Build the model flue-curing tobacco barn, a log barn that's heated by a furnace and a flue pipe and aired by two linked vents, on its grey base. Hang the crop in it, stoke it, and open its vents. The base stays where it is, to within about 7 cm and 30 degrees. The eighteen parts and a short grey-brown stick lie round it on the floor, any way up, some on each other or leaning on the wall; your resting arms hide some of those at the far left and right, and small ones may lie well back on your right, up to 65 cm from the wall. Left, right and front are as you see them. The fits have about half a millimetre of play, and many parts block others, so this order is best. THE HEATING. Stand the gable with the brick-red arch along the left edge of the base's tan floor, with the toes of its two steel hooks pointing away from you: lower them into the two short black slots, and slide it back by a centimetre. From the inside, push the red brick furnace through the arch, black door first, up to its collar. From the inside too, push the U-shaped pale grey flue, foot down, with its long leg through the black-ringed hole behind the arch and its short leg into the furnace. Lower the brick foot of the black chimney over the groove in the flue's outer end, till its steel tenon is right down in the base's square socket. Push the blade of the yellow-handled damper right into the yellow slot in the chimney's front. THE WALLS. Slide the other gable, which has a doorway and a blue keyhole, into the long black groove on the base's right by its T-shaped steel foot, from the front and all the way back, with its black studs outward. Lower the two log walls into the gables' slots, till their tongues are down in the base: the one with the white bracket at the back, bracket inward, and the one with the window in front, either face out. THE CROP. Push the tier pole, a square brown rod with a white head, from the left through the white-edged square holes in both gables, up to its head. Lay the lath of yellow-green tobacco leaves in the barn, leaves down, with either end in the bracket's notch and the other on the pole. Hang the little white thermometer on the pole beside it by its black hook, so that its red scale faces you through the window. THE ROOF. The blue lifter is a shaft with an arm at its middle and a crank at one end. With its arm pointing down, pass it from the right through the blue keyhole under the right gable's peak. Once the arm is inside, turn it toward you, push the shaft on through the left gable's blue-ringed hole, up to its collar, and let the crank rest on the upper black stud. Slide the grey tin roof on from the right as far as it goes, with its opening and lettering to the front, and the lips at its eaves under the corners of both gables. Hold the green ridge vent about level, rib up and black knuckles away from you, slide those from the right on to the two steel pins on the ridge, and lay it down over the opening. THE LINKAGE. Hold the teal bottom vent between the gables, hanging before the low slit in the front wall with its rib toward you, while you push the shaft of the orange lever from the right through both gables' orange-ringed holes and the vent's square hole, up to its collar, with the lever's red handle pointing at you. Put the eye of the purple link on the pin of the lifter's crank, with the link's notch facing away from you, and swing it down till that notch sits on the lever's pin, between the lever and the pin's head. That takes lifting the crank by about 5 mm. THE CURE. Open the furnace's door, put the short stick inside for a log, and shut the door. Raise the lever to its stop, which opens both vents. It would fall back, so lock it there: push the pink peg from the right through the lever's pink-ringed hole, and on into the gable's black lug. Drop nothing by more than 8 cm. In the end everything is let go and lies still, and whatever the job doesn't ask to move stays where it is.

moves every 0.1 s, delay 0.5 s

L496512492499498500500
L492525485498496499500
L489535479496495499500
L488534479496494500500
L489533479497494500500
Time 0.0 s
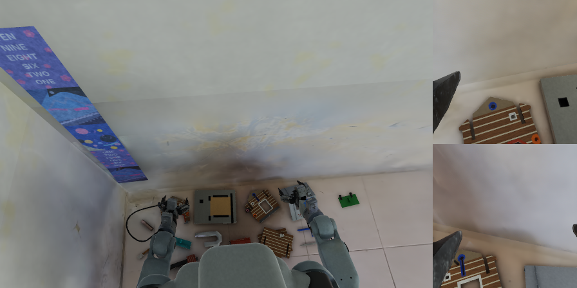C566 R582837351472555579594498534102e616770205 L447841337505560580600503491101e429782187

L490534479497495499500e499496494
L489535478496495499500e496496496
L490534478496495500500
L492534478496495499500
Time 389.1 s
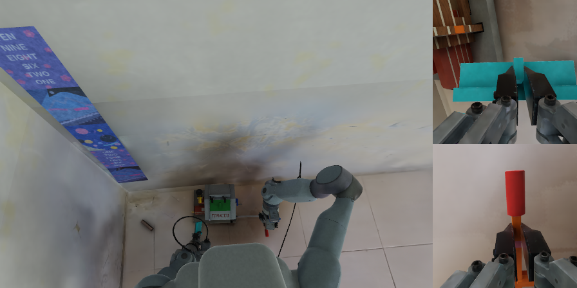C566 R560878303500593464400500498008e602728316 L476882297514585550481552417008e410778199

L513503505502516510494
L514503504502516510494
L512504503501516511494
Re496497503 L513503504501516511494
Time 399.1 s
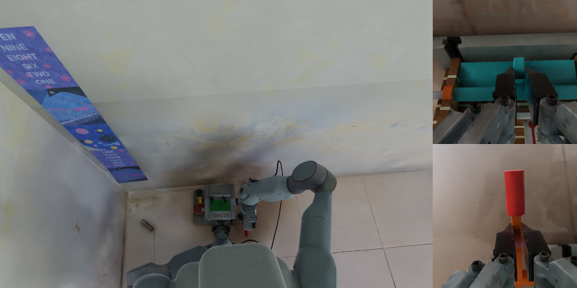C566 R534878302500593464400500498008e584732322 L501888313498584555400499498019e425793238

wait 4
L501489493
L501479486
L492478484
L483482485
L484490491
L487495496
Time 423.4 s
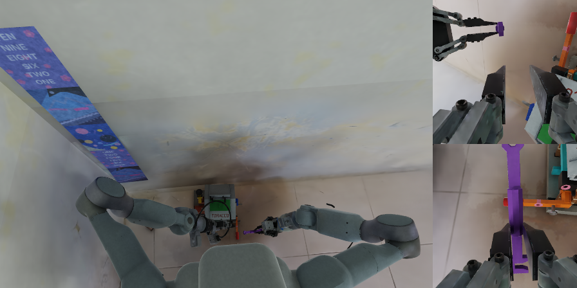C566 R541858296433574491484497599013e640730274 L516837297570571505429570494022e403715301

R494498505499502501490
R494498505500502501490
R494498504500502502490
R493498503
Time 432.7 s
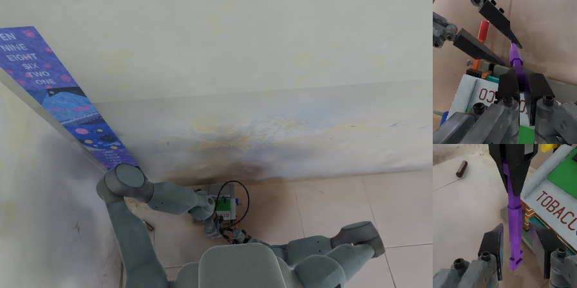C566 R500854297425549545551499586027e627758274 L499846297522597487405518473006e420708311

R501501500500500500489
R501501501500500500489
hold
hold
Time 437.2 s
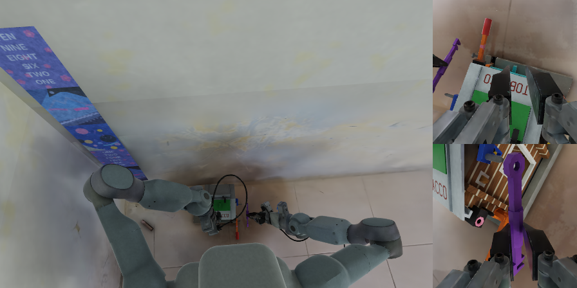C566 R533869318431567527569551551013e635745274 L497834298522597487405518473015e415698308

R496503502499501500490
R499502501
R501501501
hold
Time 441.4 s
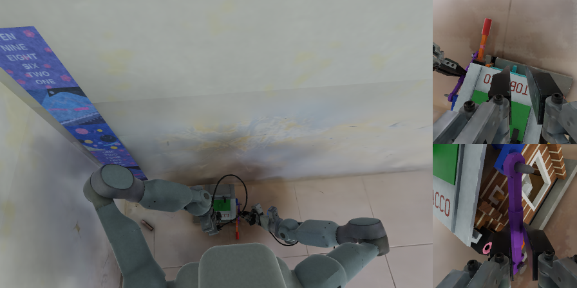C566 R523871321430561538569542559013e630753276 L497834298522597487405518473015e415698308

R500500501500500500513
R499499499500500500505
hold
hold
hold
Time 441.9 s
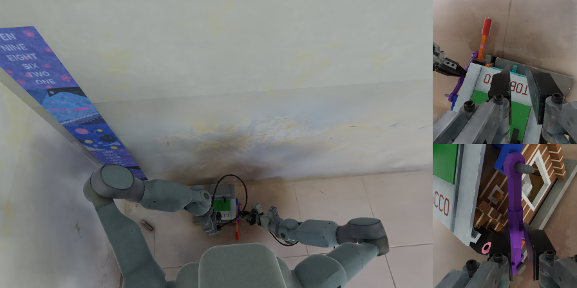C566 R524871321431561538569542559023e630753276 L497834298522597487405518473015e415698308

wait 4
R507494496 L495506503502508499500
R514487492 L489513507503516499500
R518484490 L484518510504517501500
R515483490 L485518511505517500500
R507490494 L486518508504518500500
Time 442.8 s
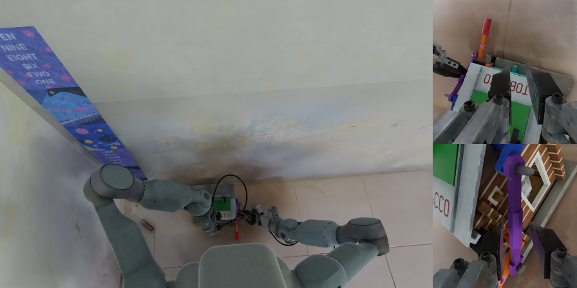C566 R523871321431561538569542559027e631752275 L497834298522597487405518473015e415698308

R501496498 L484518508504517501500
R498498499 L485518509504517500500
R498499500 L485518509504518500500
L485518509504518500500
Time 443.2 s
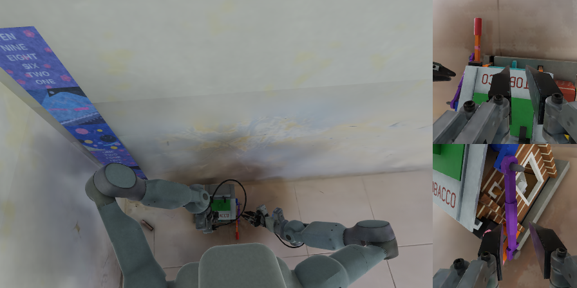C566 R530866318431561539570541559027e634748273 L492840302520597488402521499015e417699309

L486518508504517500500
L484518508504517500500
L485518508504518500500
L484518508504518501500
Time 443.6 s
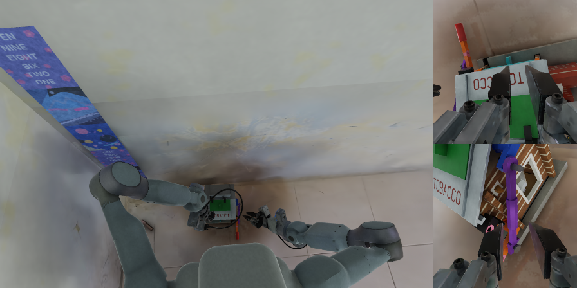C566 R531865317431561538569542559027e635746272 L486846306517598489406520527015e419700310

L485518508504517500500
L485518508504517500500e500511501
L484518508504517500500e499511501
L486517508504517500500
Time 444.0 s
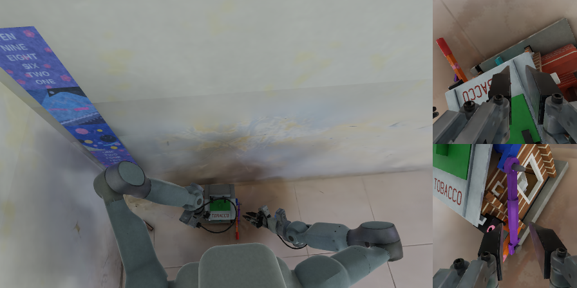C566 R530865317431561538569542559027e635746272 L481853310516598491417518553015e422702311

L485518509504518500500
L485518508504518500500
L483518508504517501500e501511501
L484518507504518500500e499512500
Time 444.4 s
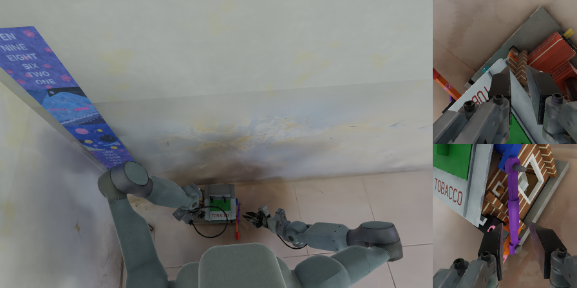C566 R530865317431561538569542559027e635746272 L476860313514599494434514574015e424705313

L486518508504517500500
L485516507504516500500
L488514506503514500500
L488512504502510501500e496510499
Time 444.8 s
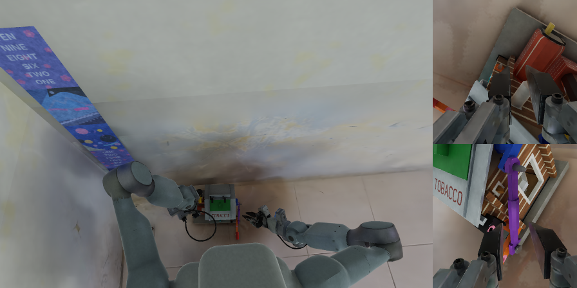C566 R530865317431561538569542559027e635746272 L470866318513599497457509590015e426708314

L494507502501506500500e492509497
L497505502501504500500
L498506503501506500500
L496507502501507500500
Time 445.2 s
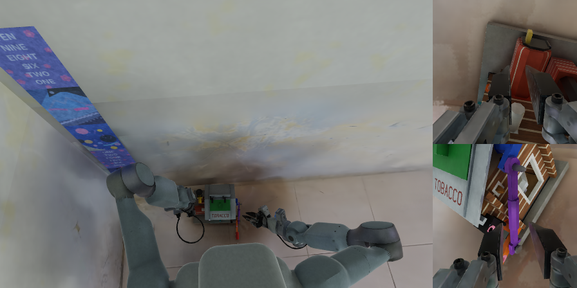C566 R530865317431561538569542559027e635746272 L465872321514599499479504598015e426711314

L493507502501506500500e494507497
L494507502501506500500e492508497
L496506502501505500500
L499504501501503500500
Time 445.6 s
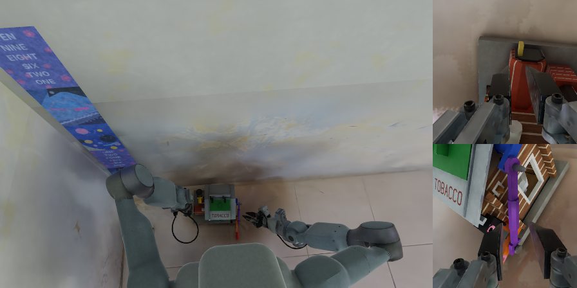C566 R530865317431561538569542559027e635746272 L464874323514599500488501599015e425714313

L499502500
L499502499
L499501499
L499501499
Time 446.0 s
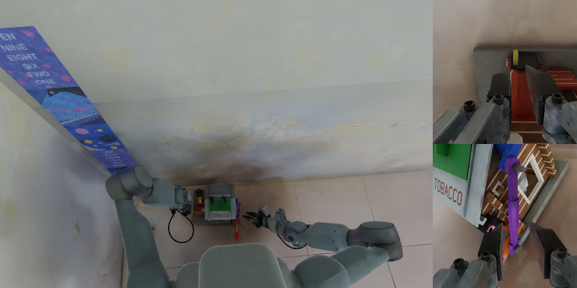C566 R530865317431561538569542559027e635746272 L461877324514599501497500600015e424716313

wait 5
L501508499
L502514499
L503515499
L503509501
L503507502e493510496
L502507502e492510495
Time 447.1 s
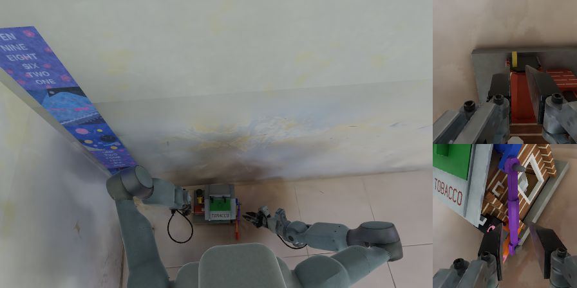C566 R530865317431561538569542559027e635746272 L461878324513599501498499600015e425717313

L502507500
L502506500
L502506500
L503507501
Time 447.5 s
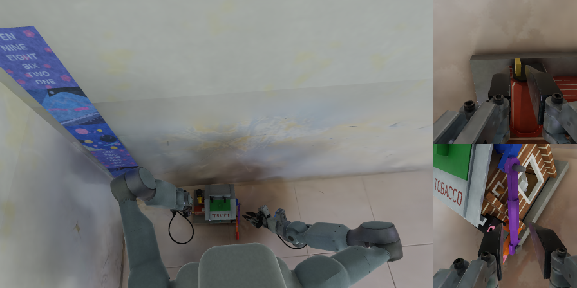C566 R530865317431561538569542559027e635746272 L462883324513599501499499600015e426722313

L503504501500500499491
L502501501500500499491e495503497
L501500501500500500495e495502498
L500500500
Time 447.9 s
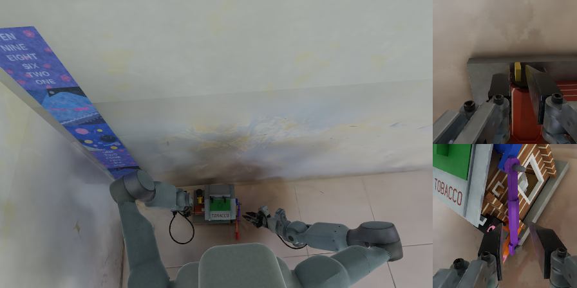C566 R530865317431561538569542559027e635746272 L462886323513599501498499600015e425725312

hold
hold
hold
hold
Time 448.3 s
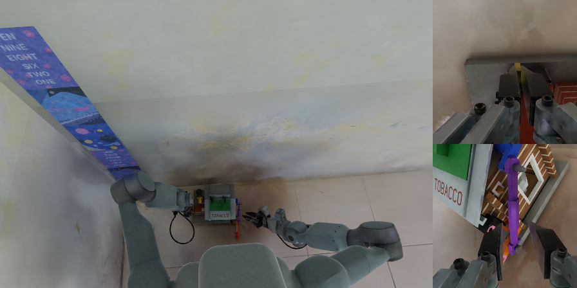C566 R530865317431561538569542559027e635746272 L462887324514599501498499600005e424726312

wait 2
L498500500500507500500
L496500501500515500500
L495500502500518500500
L495500502500518500500
L495500502500517500500
L495500503499517500500e502500501
L495500503499518501500e500501500
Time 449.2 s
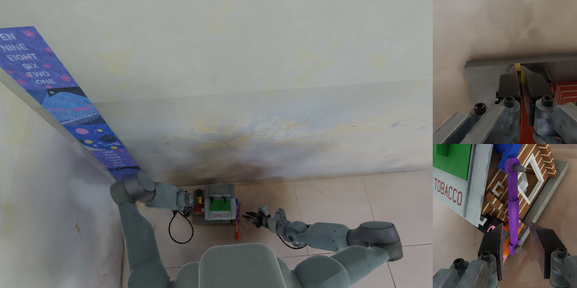C566 R530865317431561538569542559027e635746272 L462887324514599500509499600005e425726312

L496500504500517500500
L496500504500517500500
L496500504500517500500
L496500505500517501500e505500502
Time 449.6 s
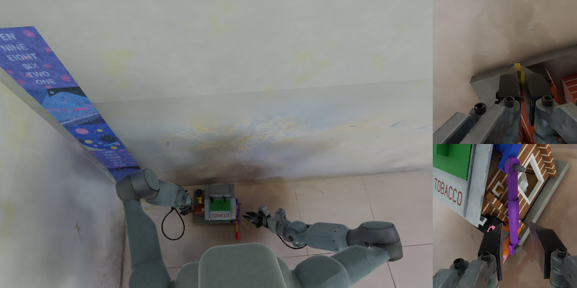C566 R530865317431561538569542559027e635746272 L460887325514599496535499594005e429725314

L496500505500517501500e505500502
L497500505500517500500
L497500505500518500500
L497500505500517500500
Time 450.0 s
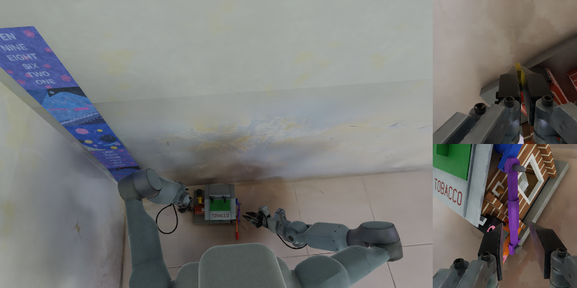C566 R530865317431561538569542559027e635746272 L459887327512599492557499582005e431725314

L497500505501517500500
L498500504501510500500e516497504
L498500501e512498503
L498499501
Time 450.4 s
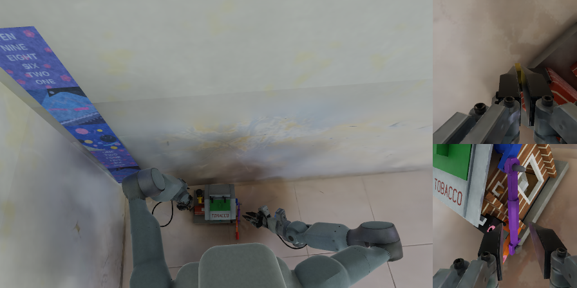C566 R530865317431561538569542559027e635746272 L458887328510599489577499564005e435725315

hold
hold
L499499500500500501510
L499499500500500501510
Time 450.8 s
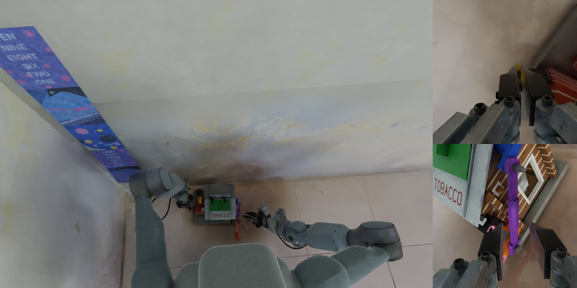C566 R530865317431561538569542559027e635746272 L458887330508599489585499552005e439725317

L500500500500500500507
hold
hold
hold
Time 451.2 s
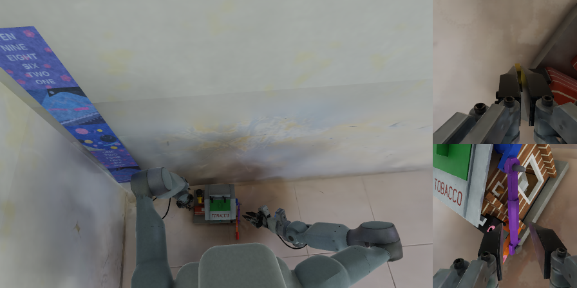C566 R530865317431561538569542559027e635746272 L457887330508599489585499552007e440724317

hold
hold
hold
hold
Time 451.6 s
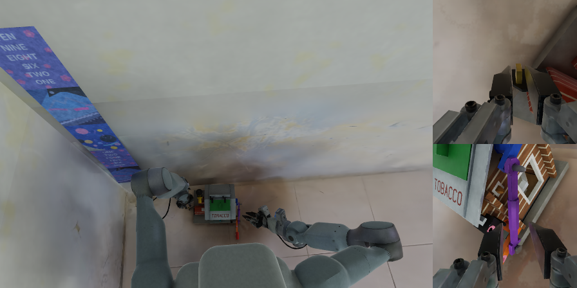C566 R530865317431561538569542559027e635746272 L457887330508599489585499552013e440723317

hold
L499488501
L498476503
L485480496502497502530
L473492485504494504530
L472498476503494505521e495490500
L475500477503494504506e499493500
L473501479504494505500
L467502476504493505500
L482501483502496503500
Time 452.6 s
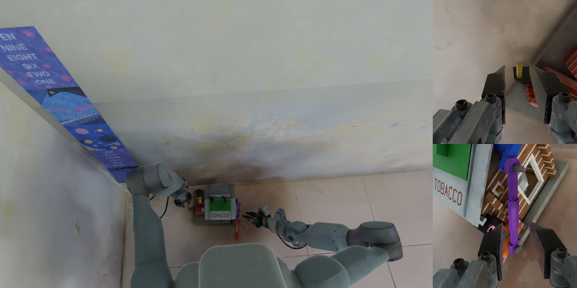C566 R530865317431561538569542559027e635746272 L451881329506600493583499556038e438717317

L482501484502496503500
L477502483504495504500
L468503475504493505500
L482503480502495503500
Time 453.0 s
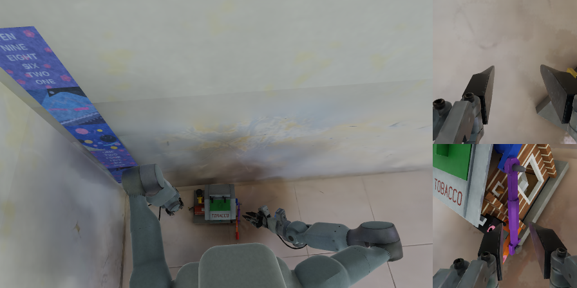C566 R530865317431561538569542559027e635746272 L440881321500600500577500564043e434715316

L483503481502496503500
L477503482504494504500
L471504475503493504500
L482503481502496502500e495506497
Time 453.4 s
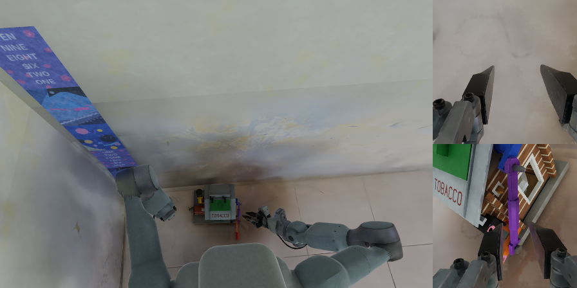C566 R530865317431561538569542559027e635746272 L430882316494600506572500569043e430716315

L486502486502497502500e498505499
L486501488502497503500
L486502486501496503500
L489502488501497502500
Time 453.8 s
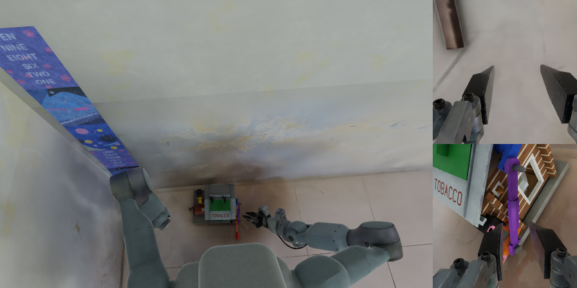C566 R530865317431561538569542559027e635746272 L421883310488599511566500575043e425718313

L492501491
L493501492501499501500
L494501494501499501500
L495501492500498501500
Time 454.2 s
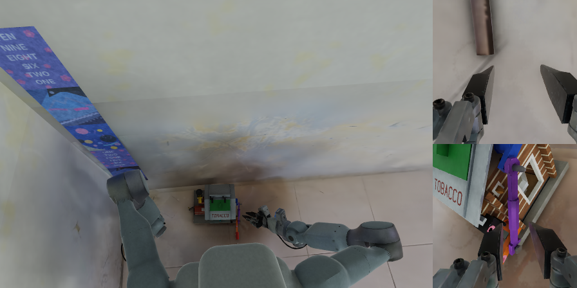C566 R530865317431561538569542559027e635746272 L415883305484598513562499578043e422720312

L494501493
L494501493501498501500
L496501495
L500501496
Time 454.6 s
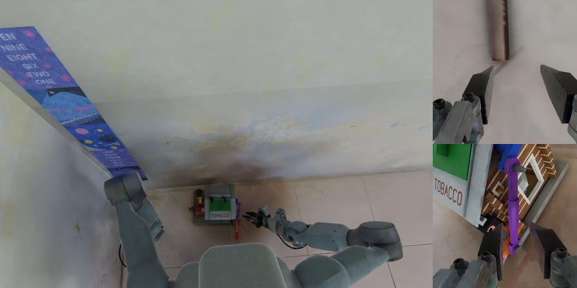C566 R530865317431561538569542559027e635746272 L412884303483597515561499579043e420722311

L502500499
L502500499
L502500499
hold
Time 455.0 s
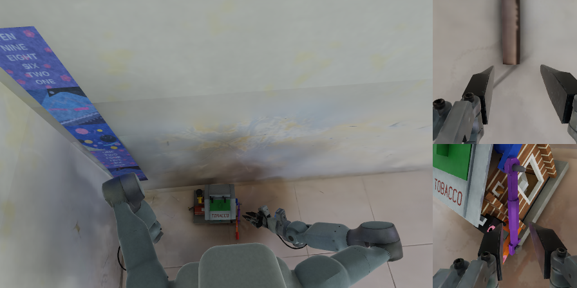C566 R530865317431561538569542559027e635746272 L409884301480597516559499581043e419723310

hold
hold
L499509500500501501500
L498515501
L498514501
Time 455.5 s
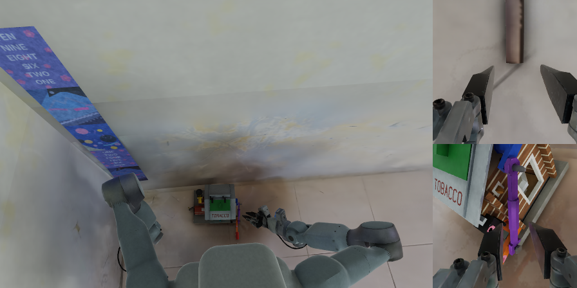C566 R530865317431561538569542559027e635746272 L409884301481597516559499581043e419724310

L497511502
L498510502
L498509502
L498506502
L498505501
L498506501
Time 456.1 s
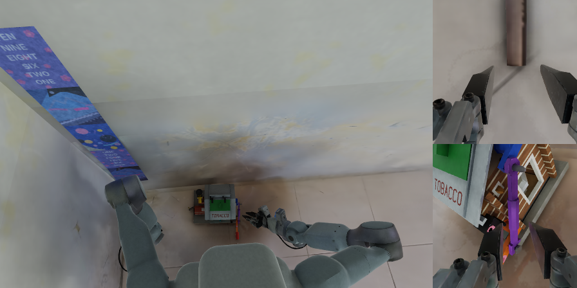C566 R530865317431561538569542559027e635746272 L409889301480597516559499580043e419728309

L498508501
L498508502
L499505502500501501460
L500502501500501501460
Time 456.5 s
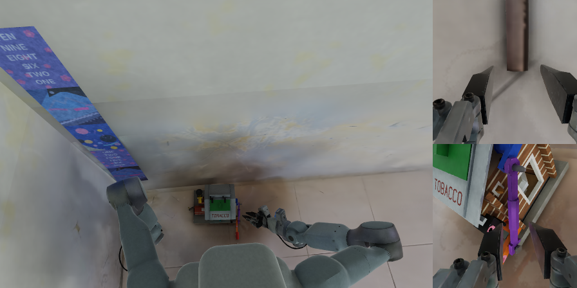C566 R530865317431561538569542559027e635746272 L408891302480597516559499580043e420730309

L500500500500500500469
L499500500500500500481
L499500500500500500481
L499500500500500500481
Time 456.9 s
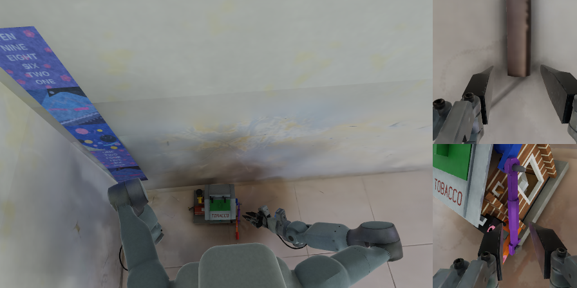C566 R530865317431561538569542559027e635746272 L407894302480597516560499580032e420732309

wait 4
L499494500
L500488500
L500474501
L500463502
L500474501
L501491500
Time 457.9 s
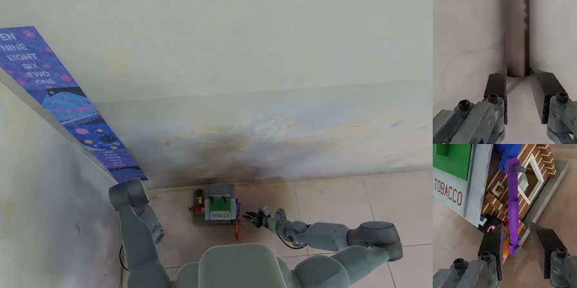C566 R530865317431561538569542559027e635746272 L407894302480597516560499580020e420731309

hold
hold
hold
L498499500499499501490e501499500
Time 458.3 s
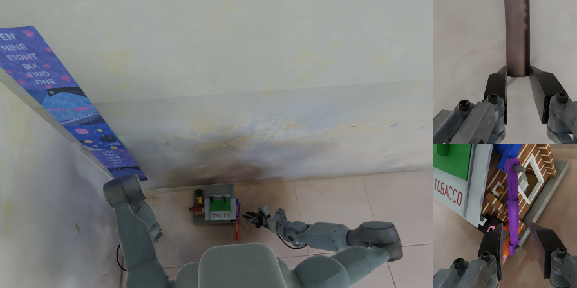C566 R530865317431561538569542559027e635746272 L407883303480597516560499580020e419724310

L495499498499497501490e500499500
L491500496499493502490e499500500
L486500492498490503490e498500499
L483500488497487503490e497500498
L483500485496483503490e496500498
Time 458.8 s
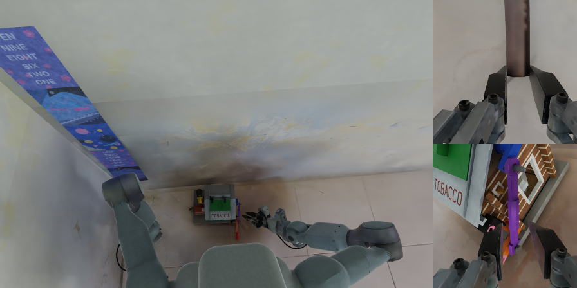C566 R530865317431561538569542559027e635746272 L407883302479597515559500580020e419722310

L482500482496481504490e496501498
L484500480496479504490e495501497
L488500476495476503490e494501497
L492500473494474502490e494501497
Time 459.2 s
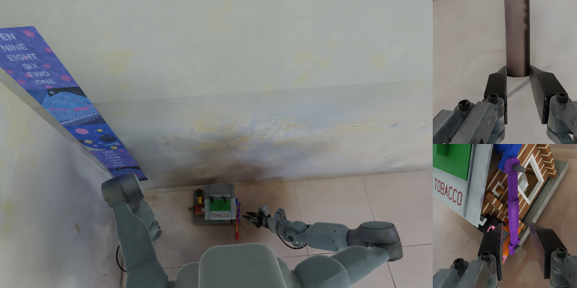C566 R530865317431561538569542559027e635746272 L402883298474596509547505588020e418722310

L498500474495473501490e494501497
L504500475495472501490e494501496
L511500476495471500490e494501496
L518501481496471498490e493501496
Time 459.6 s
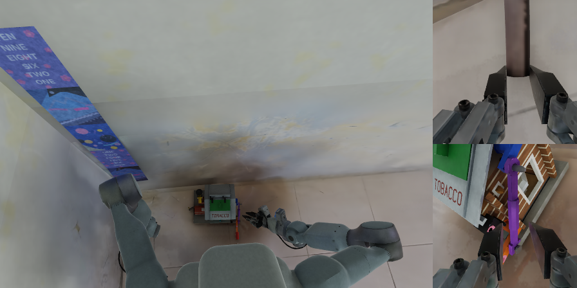C566 R530865317431561538569542559027e635746272 L394882288468594492516513598020e416722309

L523501485497470496490e493501496
L528501491497470496490e493501496
L530501498498470495490e493501496
L535502507500470494490e494501496
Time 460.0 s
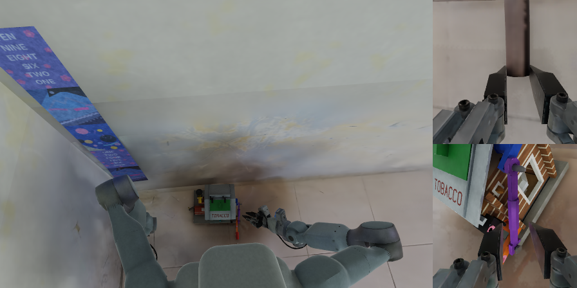C566 R530865317431561538569542559027e635746272 L396882276474593472474522594020e413722307

L534501514501471494490e494501496
L535500520501473493490e494501496
L532500526502474492490e494501496
L530500532504475492490e494501496
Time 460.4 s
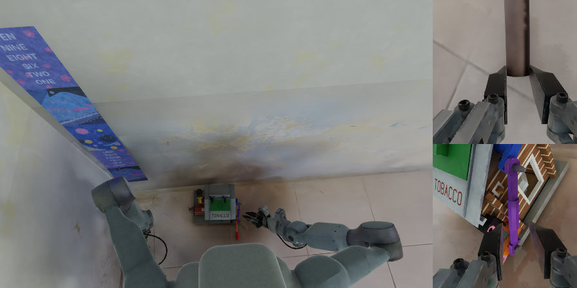C566 R530865317431561538569542559027e635746272 L408882270496592460437529572020e411722306

L525499534504477493490e494501496
L522497534504479493490e495500497
L518497535505482494490e496500497
L513496532504484495490e496500497
